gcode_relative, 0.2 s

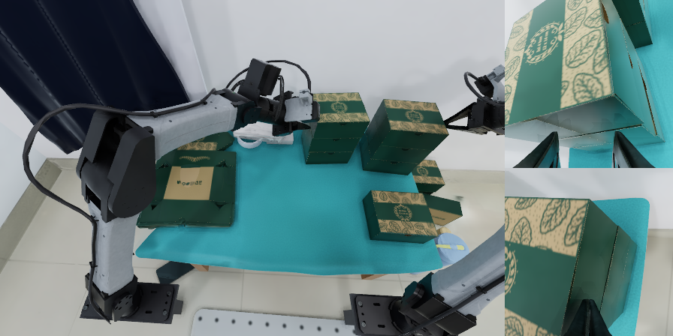R 419 -458 184, 48 45 -75, 14 -89 -44, 0. L 434 -103 173, 30 -81 -51, -87 -1 -50, 36. Camera -22 6 623, 55 5 -83, 5 -100 -3

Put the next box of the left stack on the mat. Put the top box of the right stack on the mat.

T1 G91 G1 X-0.5 Y0.5 Z-0.6 A-0.2 B0.1 C0.0 S0.0
T2 G91 G1 X-0.8 Y0.0 Z0.1 A-0.2 B-0.2 C0.0 S35.8
